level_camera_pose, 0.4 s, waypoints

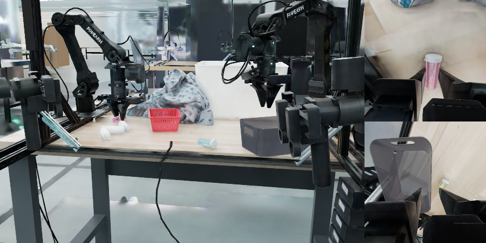R 259 191 1079, 3 99 -10, -32 11 94, 32. L -246 299 1367, 1 100 0, 86 -1 -52, 22. Camera 316, 0 22 97, 100 0 0
R565548520503599490468511594032 L439575592501600500586499448022

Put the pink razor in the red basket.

R565548520503599489468511594032 L442565590501600500586499448000
